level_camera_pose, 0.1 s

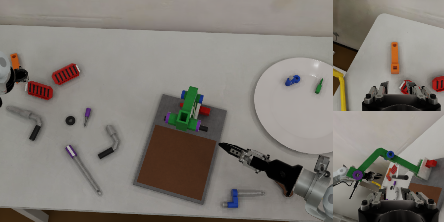R 146 947 340, -84 17 51, 38 87 33, 35. L -435 1016 563, -15 90 42, 94 0 34, 43. Camera 1092, 0 91 42, 100 0 0
R536737335416517551538587533035 L391754391485590542594500534043

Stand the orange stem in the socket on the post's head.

R541733333418523552548577542037 L390754392483589542594501535043
